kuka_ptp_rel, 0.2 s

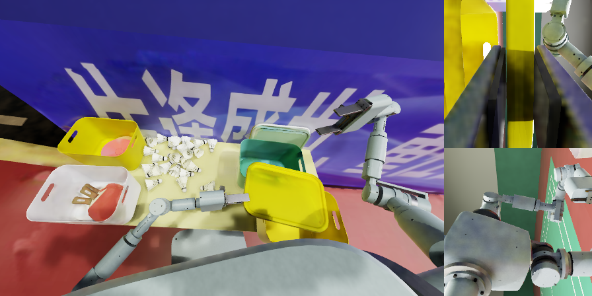R joints 143 -52 -72 -58 121 129 20, 440 -463 481, -12 99 1, -1 1 -100, 88. L joints -97 -93 141 -102 -71 46 -11, 291 -167 252, -7 -100 -2, -1 -2 100, 12. Base. Head -11 58. Camera 170 -13 850, 51 -15 -85, -18 -98 6

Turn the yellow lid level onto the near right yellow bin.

L: PTP_REL {A1 10.00, A2 -1.72, A3 3.35, A4 -2.27, A5 7.67, A6 -4.60, A7 2.62}
L: GRIP(0.0)
